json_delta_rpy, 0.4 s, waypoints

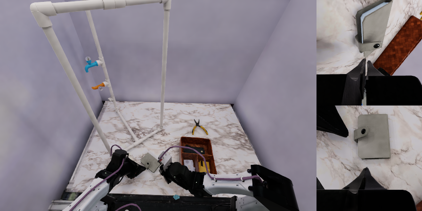R 178 52 71, 54 68 -49, 78 -62 0, 0. L 195 152 53, 51 -50 -70, 58 -40 71, 0. Camera -85 68 834, 71 0 -71, 2 -100 1

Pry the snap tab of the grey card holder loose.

{"left": {"position": {"x": 10.8, "y": 20.4, "z": -12.9}, "rotation": {"roll": 4.8, "pitch": -1.6, "yaw": 6.2}}}
